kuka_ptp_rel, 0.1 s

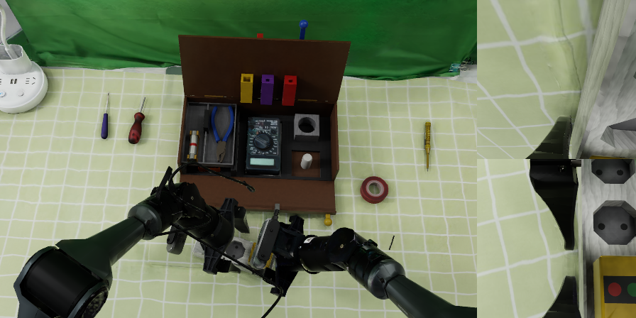R joints 34 97 -48 59 29 -93, 253 -20 69, 12 57 -82, 98 -21 0, 61. L joints -31 110 -65 -40 47 -79, 273 27 38, -10 -50 -86, 98 -20 0, 77. Camera 11 9 1027, 42 3 -91, 7 -100 0

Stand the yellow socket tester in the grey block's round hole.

R: PTP_REL {A1 0.08, A2 0.48, A3 0.02, A4 0.88, A5 -0.27, A6 -0.92}
R: GRIP(62.0)
L: PTP_REL {A1 -0.13, A2 0.36, A3 0.10, A4 -0.31, A5 -0.39, A6 0.32}
L: GRIP(75.8)
